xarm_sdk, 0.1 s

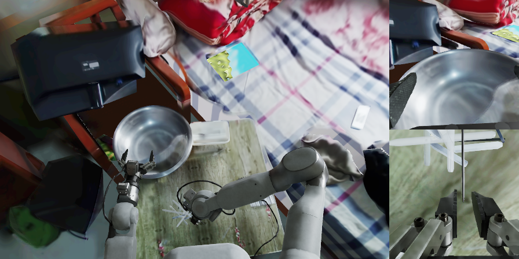R 273 -16 55, 0 1 -100, 71 -70 -1, 19. L 540 215 228, 95 -13 -28, -13 -99 3, 100. Camera 75 16 1336, 44 -3 -90, -6 -100 0
right.set_servo_cartesian([272.9, -16.1, 55.1, -179.5, -0.4, 45.6])
right.set_gripper_position(164)
left.set_servo_cartesian([539.9, 214.6, 227.7, 174.4, -73.4, -1.8])
left.set_gripper_position(850)

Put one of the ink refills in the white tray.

right.set_servo_cartesian([276.0, -16.8, 49.6, -180.0, -0.4, 46.0])
right.set_gripper_position(163)
